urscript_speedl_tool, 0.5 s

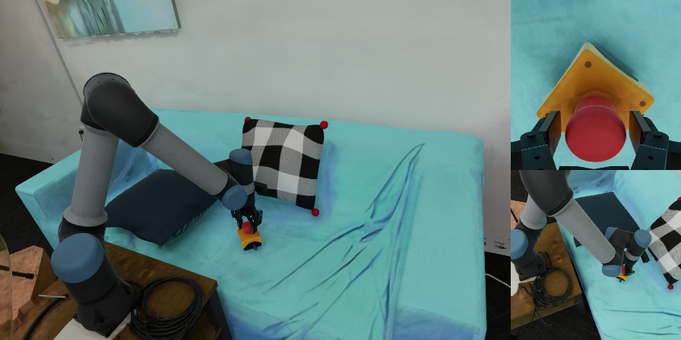R -155 823 944, -8 99 -12, 81 0 -58, 52. Camera 905, -8 52 85, 99 15 0

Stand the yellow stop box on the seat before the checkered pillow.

speedl(in_tool([-0.048, 0.003, -0.123, -0.01, 0.00, 0.00]), a=5)
rq_move(0)
